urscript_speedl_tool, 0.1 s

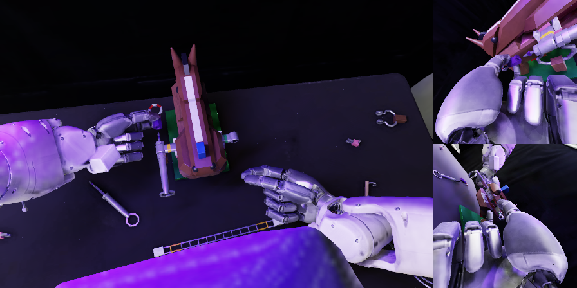R 61 644 229, -98 -16 12, 10 -89 -44, 25, tips -48 -75 194, -45 -112 199, -27 -77 97, -7 -80 92, 12 -87 82. L -123 646 359, 93 0 38, -1 100 3, 15, tips -44 79 187, -43 109 193, -27 81 96, -7 82 90, 12 88 79. Camera 798, 0 91 42, 100 0 0

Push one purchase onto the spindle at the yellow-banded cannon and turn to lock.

speedl(in_tool([0.127, -0.062, 0.177, -0.67, -0.16, 0.89]), a=5) # right
rq_move(188) # right
set_thumb([0.000, 0.000, 0.000]) # right
set_index([0.000, 0.000, 0.000]) # right
set_middle([0.000, 0.000, 0.000]) # right
set_ring([0.000, 0.000, 0.000]) # right
set_little([0.000, 0.000, 0.000]) # right
speedl(in_tool([0.000, 0.000, 0.000, 0.00, 0.00, 0.00]), a=5) # left
rq_move(255) # left
set_thumb([0.000, 0.000, 0.000]) # left
set_index([0.000, 0.000, 0.000]) # left
set_middle([0.000, 0.000, 0.000]) # left
set_ring([0.000, 0.000, 0.000]) # left
set_little([0.000, 0.000, 0.000]) # left
